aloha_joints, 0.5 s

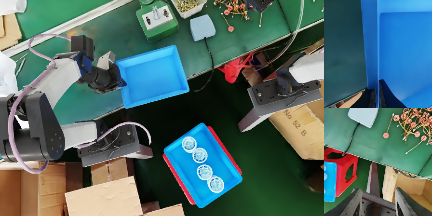R joints 25 69 79 -87 3 -2, 191 -227 266, 22 5 -97, 45 -89 5, 35. L joints -12 76 33 -43 25 -11, 172 201 60, -3 -42 -91, -3 -91 42, 3. Camera -158 36 830, 26 7 -96, -26 -96 -14
[-0.211, 1.333, 0.576, -0.753, 0.429, -0.188, 0.03, 0.445, 1.196, 1.375, -1.526, 0.049, -0.031, 0.39]

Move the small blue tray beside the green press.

[-0.473, 1.566, 0.579, -0.340, 0.363, -0.646, 0.00, 0.836, 1.206, 1.285, -1.573, 0.061, 0.216, 0.38]
